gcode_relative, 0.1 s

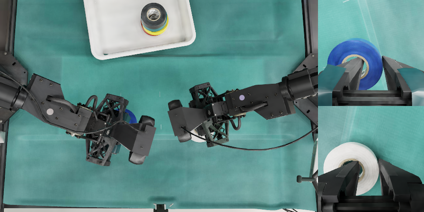R -89 -95 20, -7 24 -97, 96 29 0, 25. L -131 105 78, -7 -22 -97, -96 27 0, 25. Camera -159 15 769, 14 -1 -99, 0 -100 1

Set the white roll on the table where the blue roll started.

T1 G91 G1 X0.0 Y-0.4 Z11.8 A0.0 B0.0 C0.0 S11.4
T2 G91 G1 X0.2 Y-0.3 Z0.0 A0.0 B0.0 C0.0 S11.1
